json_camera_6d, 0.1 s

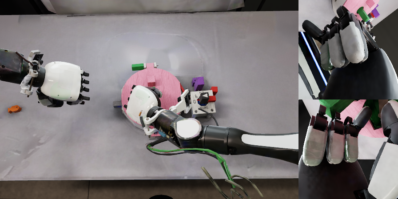R 16 35 813, 5 32 95, 76 61 -24, 15, tips 32 90 72, 37 52 75, 25 72 2, 41 69 -11, 56 66 -23. L -233 11 751, -5 77 64, 98 -6 16, 8, tips 29 -90 71, 31 -60 76, 11 -76 7, 25 -76 -5, 41 -76 -18. Camera 856, -3 -33 -94
{"right": {"position": [0.016, 0.035, 0.813], "rotation": [0.650, -0.729, 0.214, 0.759, 0.606, -0.240], "gripper": 0.015, "thumb": [0.032, 0.090, 0.072], "index": [0.037, 0.052, 0.075], "middle": [0.025, 0.072, 0.002], "ring": [0.041, 0.069, -0.011], "little": [0.056, 0.066, -0.023]}, "left": {"position": [-0.233, 0.011, 0.751], "rotation": [-0.164, -0.641, 0.750, 0.985, -0.064, 0.161], "gripper": 0.008, "thumb": [0.029, -0.090, 0.071], "index": [0.031, -0.060, 0.076], "middle": [0.011, -0.076, 0.007], "ring": [0.025, -0.076, -0.005], "little": [0.041, -0.076, -0.018]}}

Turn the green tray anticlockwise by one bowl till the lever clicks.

{"right": {"position": [0.016, 0.029, 0.799], "rotation": [0.650, -0.729, 0.215, 0.759, 0.605, -0.240], "gripper": 0.022, "thumb": [0.032, 0.090, 0.072], "index": [0.037, 0.052, 0.075], "middle": [0.025, 0.072, 0.002], "ring": [0.041, 0.069, -0.011], "little": [0.056, 0.066, -0.023]}, "left": {"position": [-0.209, 0.003, 0.754], "rotation": [-0.166, -0.640, 0.750, 0.985, -0.066, 0.161], "gripper": 0.014, "thumb": [0.029, -0.091, 0.071], "index": [0.031, -0.060, 0.076], "middle": [0.011, -0.076, 0.007], "ring": [0.025, -0.076, -0.005], "little": [0.041, -0.076, -0.018]}}
